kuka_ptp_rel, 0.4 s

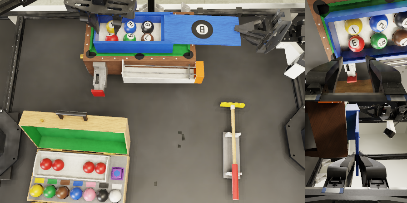R joints -82 15 50 -82 -88 -66, 261 -224 153, 1 100 5, 0 -5 100, 4. L joints 34 16 -14 -1 89 -46, 246 109 194, -4 0 -100, -16 -99 1, 39. Camera -144 -2 782, 33 0 -95, -1 -100 -1

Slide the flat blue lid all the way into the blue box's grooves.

R: GRIP(0.0)
L: PTP_REL {A1 2.47, A2 -3.21, A3 4.29, A4 -1.75, A5 -3.16, A6 25.81}
L: GRIP(38.3)
